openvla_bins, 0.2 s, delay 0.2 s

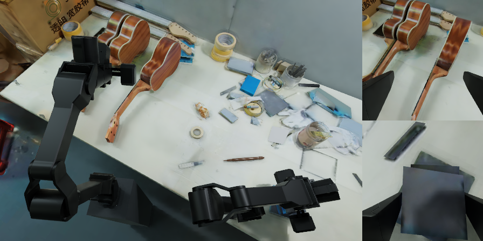R 387 281 746, 40 39 83, 14 87 -48, 71. L -225 -167 698, 4 -38 92, 100 9 -1, 86. Camera 828, 2 -47 -88

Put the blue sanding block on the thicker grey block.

128 126 125 128 128 128 255 128 128 128 128 128 128 255
